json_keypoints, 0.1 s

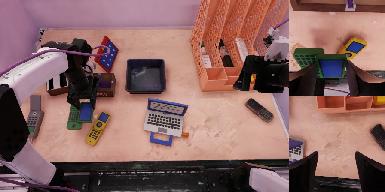R 281 -321 208, 60 10 -80, -1 -99 -13, 68. L 277 231 83, -1 0 -100, 1 -100 0, 52. Camera -24 18 701, 48 -1 -88, -1 -100 0
{"right": {"points": [208.9, -333.2, 303.8, 280.9, -277.6, 214.1, 280.4, -364.9, 202.7]}, "left": {"points": [278.5, 230.6, 202.9, 277.1, 195.1, 82.8, 276.5, 266.7, 83.0]}}

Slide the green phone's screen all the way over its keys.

{"right": {"points": [208.8, -333.2, 303.8, 280.9, -277.7, 214.1, 280.4, -364.7, 202.8]}, "left": {"points": [252.3, 153.6, 219.0, 262.3, 136.7, 99.6, 250.0, 164.9, 98.6]}}
